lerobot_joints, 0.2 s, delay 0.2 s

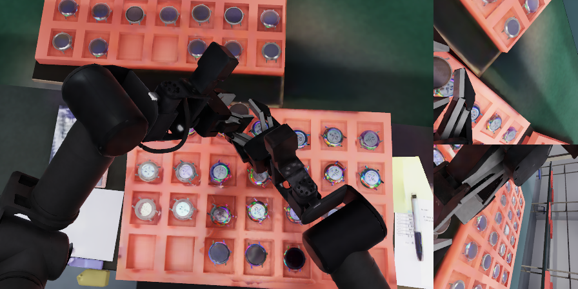R joints -5 -21 30 -116 -19 32 1, 475 6 143, 75 59 -29, 62 -79 0, 55. L joints -37 21 -28 -108 52 84 -2, 477 10 159, 32 -60 -73, -72 -65 22, 53. Camera 212 23 948, 24 2 -97, 10 -99 0
{"right_j1.pos": -4.9, "right_j2.pos": -21.1, "right_j3.pos": 30.2, "right_j4.pos": -116.4, "right_j5.pos": -19.4, "right_j6.pos": 31.5, "right_j7.pos": 0.7, "right_grip.pos": 51, "left_j1.pos": -36.9, "left_j2.pos": 21.3, "left_j3.pos": -27.8, "left_j4.pos": -107.9, "left_j5.pos": 52.3, "left_j6.pos": 84.3, "left_j7.pos": -1.5, "left_grip.pos": 50}

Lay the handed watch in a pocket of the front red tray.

{"right_j1.pos": 2.0, "right_j2.pos": -26.3, "right_j3.pos": 27.1, "right_j4.pos": -122.8, "right_j5.pos": -20.9, "right_j6.pos": 29.7, "right_j7.pos": 0.9, "right_grip.pos": 26, "left_j1.pos": -42.4, "left_j2.pos": 29.0, "left_j3.pos": -29.3, "left_j4.pos": -106.9, "left_j5.pos": 60.1, "left_j6.pos": 82.6, "left_j7.pos": -1.0, "left_grip.pos": 45}
